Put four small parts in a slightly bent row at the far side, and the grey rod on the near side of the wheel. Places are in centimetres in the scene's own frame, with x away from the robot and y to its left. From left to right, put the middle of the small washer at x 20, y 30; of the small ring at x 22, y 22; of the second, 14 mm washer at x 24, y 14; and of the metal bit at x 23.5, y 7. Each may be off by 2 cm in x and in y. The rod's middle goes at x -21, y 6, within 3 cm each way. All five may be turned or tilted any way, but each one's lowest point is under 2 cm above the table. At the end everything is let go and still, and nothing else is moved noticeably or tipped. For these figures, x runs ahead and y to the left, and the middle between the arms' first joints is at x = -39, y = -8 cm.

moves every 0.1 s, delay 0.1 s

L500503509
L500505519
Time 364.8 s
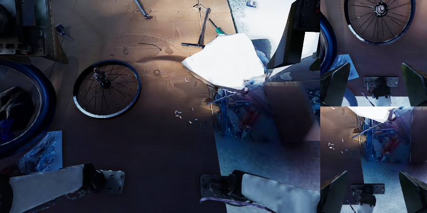C567 R571564302503587549600501493087 L434564309503588547600499495087

L500512542
L502516561503499500500
L503520577506498500491
L502523582509496501491
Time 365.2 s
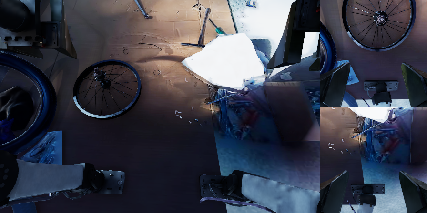C567 R571564302503587549600501493087 L435571320505590543600498494085

L501526584511495501472
L501530584512495501478
L501535582513495501464
L501539581513495502477
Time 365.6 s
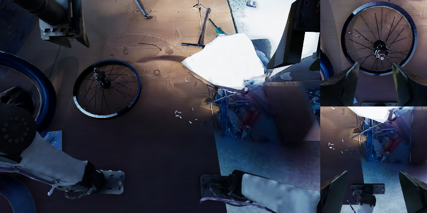C567 R571564302503587549600501493087 L436584343503589546600498497052

L501545577513495502484
L502552573511495501500
L502559568509496501500
L502563566508497501500
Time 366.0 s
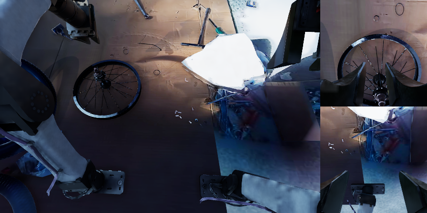C567 R571564302503587549600501493087 L436601364501585552600499500032

L502559558507497501500
L502552552507498501500
L502532540508498500500
L502517531509499500500
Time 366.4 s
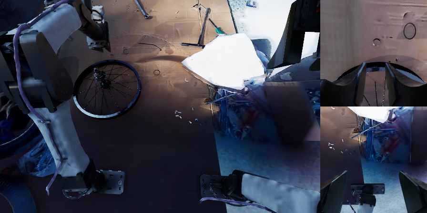C567 R571564302503587549600501493087 L437626377500586551600500501032

L502502522508499500500
L502498516507499500500
L502500510504499500500
L502502507
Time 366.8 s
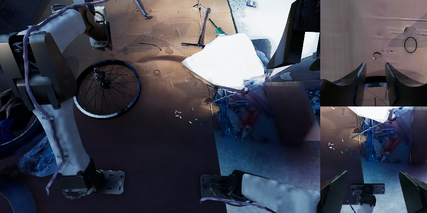C567 R571564302503587549600501493087 L436627382499582557600500501032

L502503505
L503504504
L502504503
L502504502
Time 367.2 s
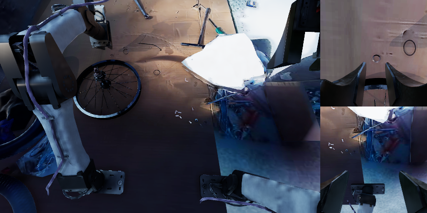C567 R571564302503587549600501493087 L437627383499582558600500502032

L501503501
hold
hold
hold
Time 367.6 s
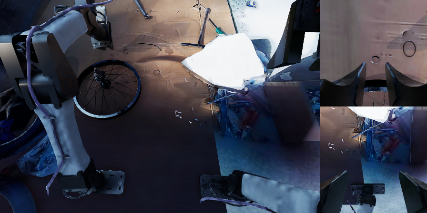C567 R571564302503587549600501493087 L437628383499582557600500502032

hold
L500507500
L500514499
L500520498
L501522496
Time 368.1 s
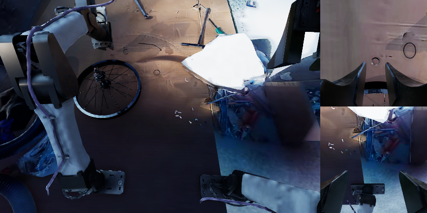C567 R571564302503587549600501493087 L437630384499581558600500502032

L501518498
L500514500
L500511500
L500510499
